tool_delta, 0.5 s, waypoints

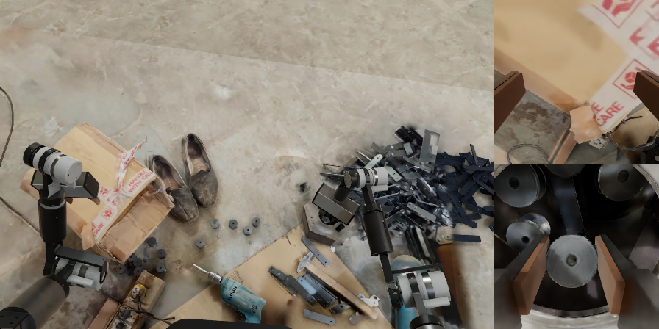R 299 1381 484, -7 99 -8, 81 1 -59, 30. L -466 1110 443, 2 100 2, 100 -2 -5, 74. Camera 1445, 1 89 45, 100 -1 0

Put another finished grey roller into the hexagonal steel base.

R499501507500500500492
